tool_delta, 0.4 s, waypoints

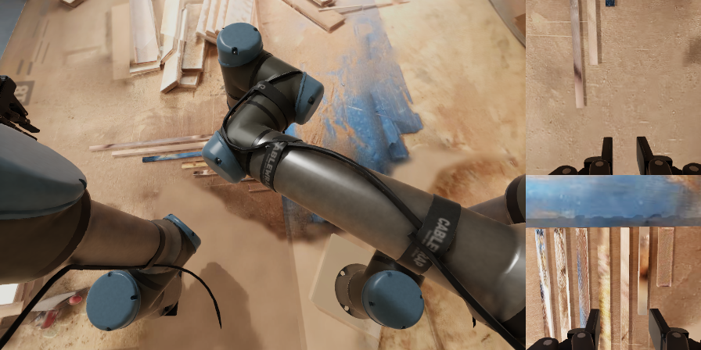R -40 569 334, 2 100 0, 10 0 -100, 45. L -635 525 328, 0 100 0, 10 0 -100, 23. Camera 755, 0 93 36, 100 0 0

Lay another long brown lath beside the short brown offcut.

R580486429500498500542 L500500500500500500501
